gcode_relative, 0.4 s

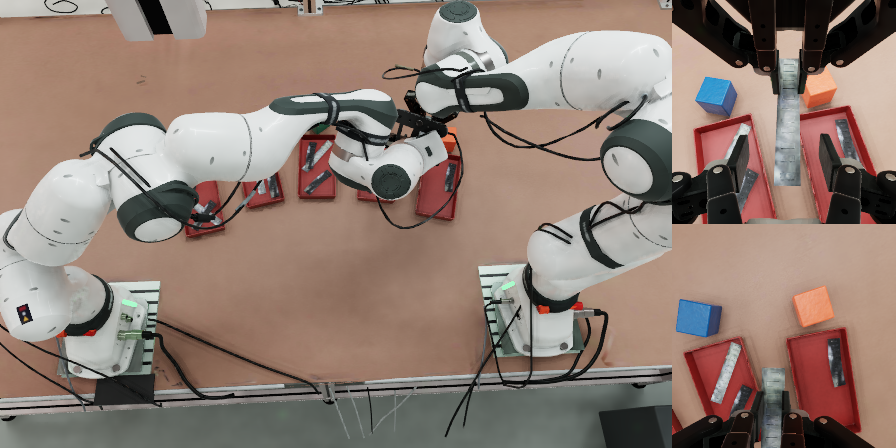R 400 -283 185, -1 0 -100, -45 -89 0, 19. L 343 -251 187, 66 -31 -68, -44 -90 -1, 57. Camera -308 -25 1214, 40 -2 -92, -5 -100 0

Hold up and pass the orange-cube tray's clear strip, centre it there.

T1 G91 G1 X-1.0 Y-0.6 Z-0.5 A0.1 B-0.1 C0.2 S0.0
T2 G91 G1 X-0.3 Y0.3 Z-0.3 A-0.1 B0.1 C0.2 S57.9
